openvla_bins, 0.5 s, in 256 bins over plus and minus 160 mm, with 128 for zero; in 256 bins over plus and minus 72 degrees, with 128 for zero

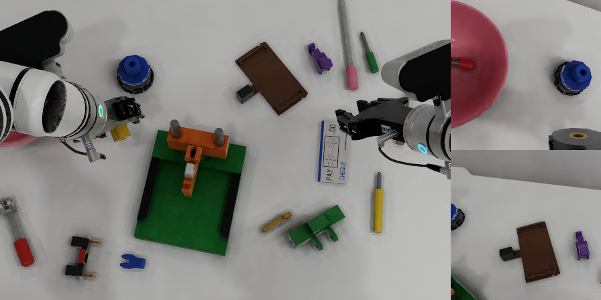R 169 -49 985, -42 -18 89, 87 -38 33, 30. L -142 -34 976, 12 3 99, 92 -38 -10, 44. Camera 1035, 0 -30 -95

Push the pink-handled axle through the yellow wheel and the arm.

138 120 161 123 154 151 117 133 132 120 116 122 40 0
